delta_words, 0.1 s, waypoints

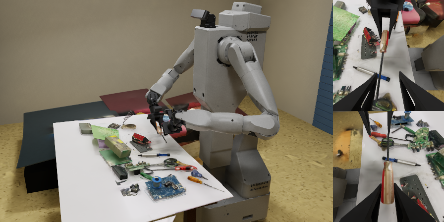R -48 768 1799, 21 68 -71, -96 2 -27, 27. L 10 737 1672, -25 67 70, 94 -1 34, 46. Camera 888, 0 34 94, 100 0 0

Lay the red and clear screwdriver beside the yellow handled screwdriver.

R right 19 up 2 near 26 tipnear 1 ccw 5 tipleft 1 close 13 L left 11 up 2 away 19 tipleft 1 open 1
